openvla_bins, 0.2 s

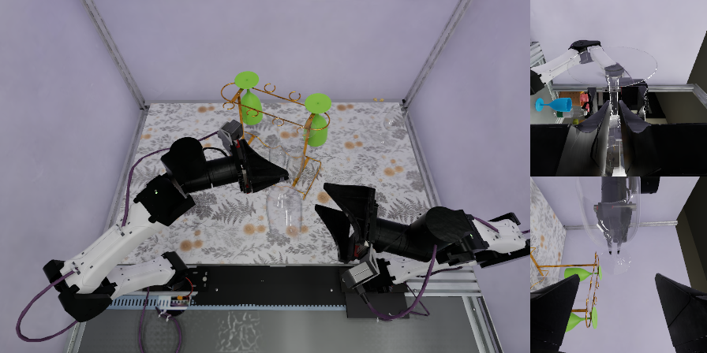R 115 50 553, -96 -24 13, 1 -51 -86, 90. L 33 -8 594, 96 -23 14, 0 -51 -86, 10. Camera 940, -1 -50 -86

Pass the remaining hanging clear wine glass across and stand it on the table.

119 128 127 128 128 128 255 128 128 128 128 128 128 0
